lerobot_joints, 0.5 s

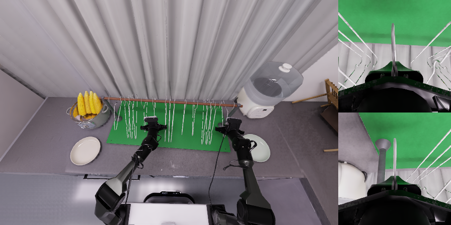R joints -10 97 -83 3 33 -3, 481 -377 171, 74 -12 -66, 16 99 0, 2. L joints -33 113 -99 48 39 -61, 517 91 168, 84 3 -53, -4 100 -1, 2. Camera 150 -9 865, 53 0 -85, 0 -100 0
{"right_j1.pos": -9.6, "right_j2.pos": 97.5, "right_j3.pos": -82.9, "right_j4.pos": 2.8, "right_j5.pos": 32.7, "right_j6.pos": -2.7, "right_grip.pos": 2, "left_j1.pos": -32.6, "left_j2.pos": 113.5, "left_j3.pos": -98.9, "left_j4.pos": 47.5, "left_j5.pos": 39.1, "left_j6.pos": -61.4, "left_grip.pos": 3}

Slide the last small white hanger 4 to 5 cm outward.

{"right_j1.pos": -9.7, "right_j2.pos": 99.3, "right_j3.pos": -83.0, "right_j4.pos": 3.3, "right_j5.pos": 32.8, "right_j6.pos": -3.0, "right_grip.pos": 17, "left_j1.pos": -32.5, "left_j2.pos": 114.5, "left_j3.pos": -99.1, "left_j4.pos": 47.5, "left_j5.pos": 39.4, "left_j6.pos": -61.4, "left_grip.pos": 17}
